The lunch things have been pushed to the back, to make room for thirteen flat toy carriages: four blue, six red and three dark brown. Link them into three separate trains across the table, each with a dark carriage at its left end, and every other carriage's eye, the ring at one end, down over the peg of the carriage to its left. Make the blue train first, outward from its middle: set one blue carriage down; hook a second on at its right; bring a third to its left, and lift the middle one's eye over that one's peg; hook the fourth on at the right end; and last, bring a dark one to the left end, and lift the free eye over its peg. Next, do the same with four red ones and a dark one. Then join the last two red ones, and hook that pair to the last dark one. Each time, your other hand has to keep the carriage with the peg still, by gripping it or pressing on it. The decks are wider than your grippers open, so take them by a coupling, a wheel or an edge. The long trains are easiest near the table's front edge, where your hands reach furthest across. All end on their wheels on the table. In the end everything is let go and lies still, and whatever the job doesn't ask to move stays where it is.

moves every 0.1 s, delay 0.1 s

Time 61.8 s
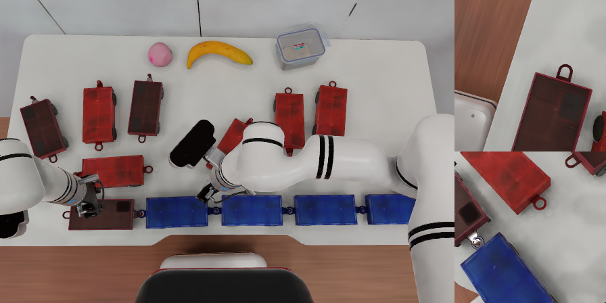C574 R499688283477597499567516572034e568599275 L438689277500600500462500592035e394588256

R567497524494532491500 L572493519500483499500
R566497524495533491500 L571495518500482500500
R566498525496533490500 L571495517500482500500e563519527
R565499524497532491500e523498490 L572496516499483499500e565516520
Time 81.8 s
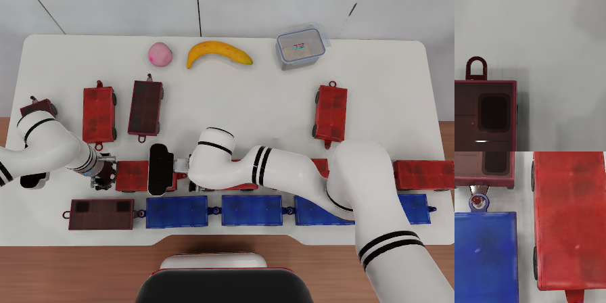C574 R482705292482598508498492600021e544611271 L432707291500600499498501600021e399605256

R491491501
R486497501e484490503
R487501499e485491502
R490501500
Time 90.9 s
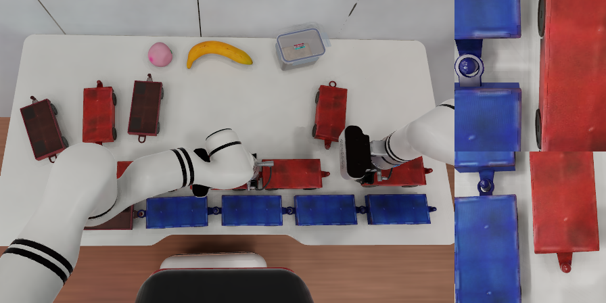C574 R577692294499600500500500600021e606591253 L524707293526596509497491600021e457609268

R490496501e496506503
R495499500
hold
hold
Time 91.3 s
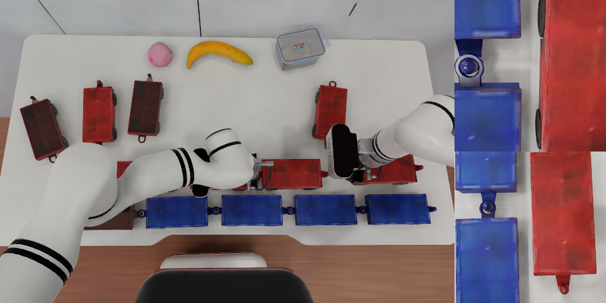C574 R574691294500600500499500600021e604592254 L524707293526596509497491600021e457609268

hold
R496505500
R492509500
R486517500
R483523501
R486524500
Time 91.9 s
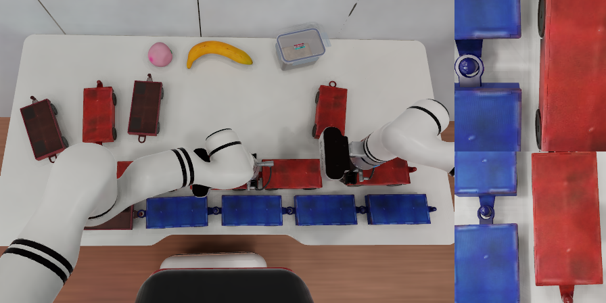C574 R571698293501600500500500600021e602596255 L524707293526596509497491600021e457609268

R491522501
R497518501
R498516500
R499511500
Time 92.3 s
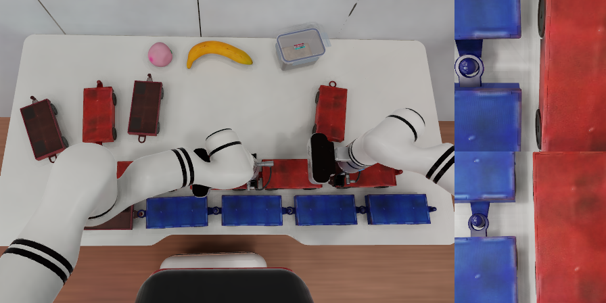C574 R569705294500600500499500600021e599601256 L524707293526596509497491600021e457609268

R499507500
R500503500
hold
hold
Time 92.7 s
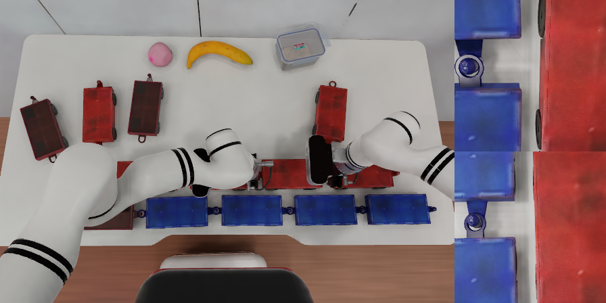C574 R568707293500600500499500600021e598602256 L524707293526596509497491600021e457609268

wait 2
L500500500500500500515
L500500500500500500515
L501499500500500500513
L503498501
L502498501
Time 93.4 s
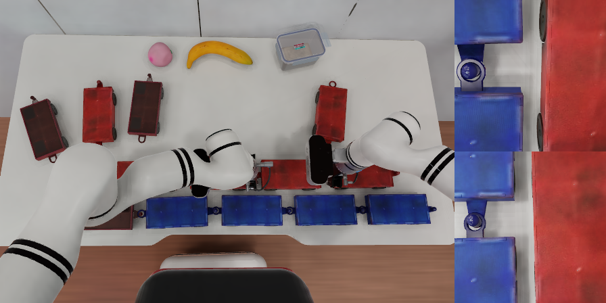C574 R568707293500600500499500600021e598602256 L523708293525596509497492600034e457609268

L502499501
L502499501
L499492500
L497485498
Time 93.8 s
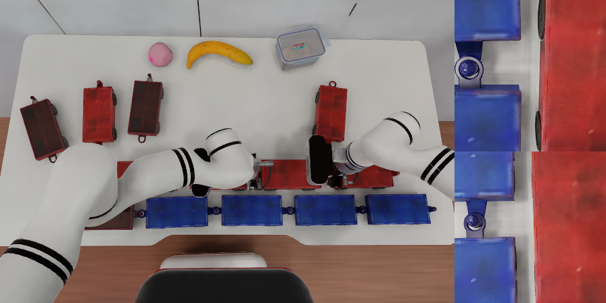C574 R568707293500600500499500600021e598602256 L524706292526596508497492600035e456607269

R502500500 L490473501
R504500500 L485464502
R512500500 L477468508500493501500
R519500501 L470476513498487501500
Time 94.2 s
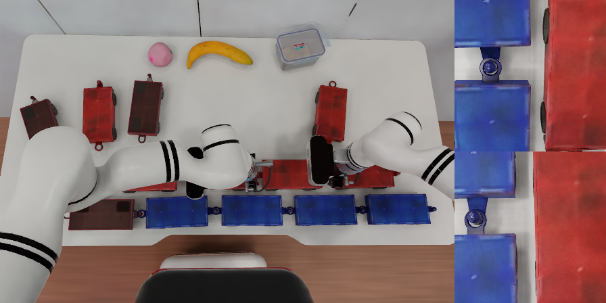C574 R570707293500600500498500600021e599602255 L520694291526596508494493600035e448603272

R526499501 L455485520496477502500
R527499501 L444489524494469503500e465489506
R528499501 L437492527493466504500
R527499500 L436492528493465504500
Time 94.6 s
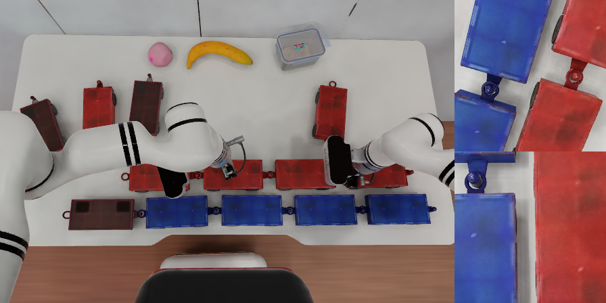C574 R581707294500600500498500600021e602600252 L500689299519598509455500590035e436598275

R527499500 L436493527494464503500
R527499501 L436494526495463503500
R528499501 L435495525496463504500
R527499501 L436495525497464504500
